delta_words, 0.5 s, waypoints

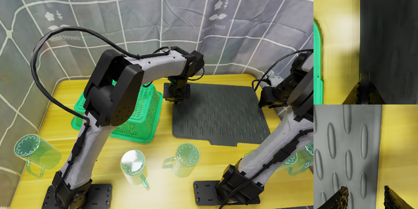R 466 539 393, 0 99 14, 100 0 -6, 39. L 88 551 415, 1 99 14, 100 0 -7, 9. Camera 592, 2 81 59, 100 -2 0

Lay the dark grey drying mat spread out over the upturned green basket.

R right 4 down 8 tipaway 0 open 1 L left 1 near 2 tipleft 1 close 6
